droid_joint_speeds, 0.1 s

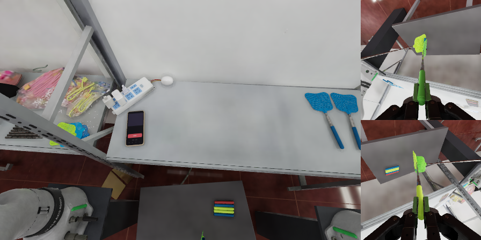R joints 130 14 31 -131 -49 108 9, -352 -197 144, 50 49 -71, -23 87 44, 12. L joints -34 -26 -122 -127 21 120 24, -368 173 152, 53 -46 -72, 30 89 -35, 12. Camera 62 65 659, 43 6 -90, 8 -100 -3

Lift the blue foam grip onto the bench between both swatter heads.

[0.01, 0.02, 0.00, 0.04, 0.02, -0.04, -0.02, 1.00, -0.02, 0.01, 0.02, -0.01, 0.01, 0.02, -0.02, 1.00]
